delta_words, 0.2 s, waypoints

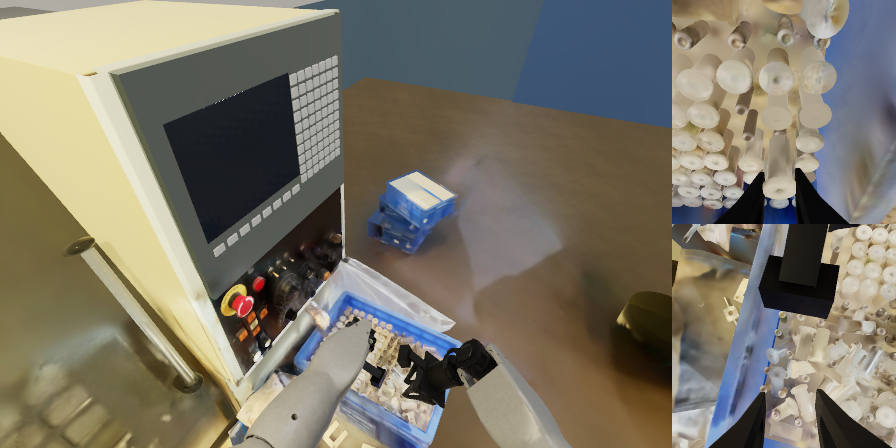R 153 827 353, -57 81 10, 31 10 95, 30. L -7 894 436, -20 97 11, -51 0 -86, 19. Base. Camera 1049, -2 65 76, 100 3 0

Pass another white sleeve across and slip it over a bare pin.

R right 0 tipaway 0 open 1 L left 1 down 2 tipaway 0 close 6 B500500500
